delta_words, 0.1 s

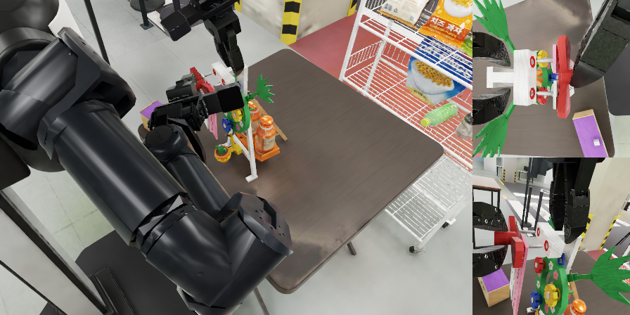R -102 594 701, 4 44 90, 28 86 -44, 21. L -9 585 760, 19 98 11, -51 0 86, 39. Camera 820, 0 78 63, 100 0 0

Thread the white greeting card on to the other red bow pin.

R right 0 close 21 L right 1 down 3 tipaway 0 close 39
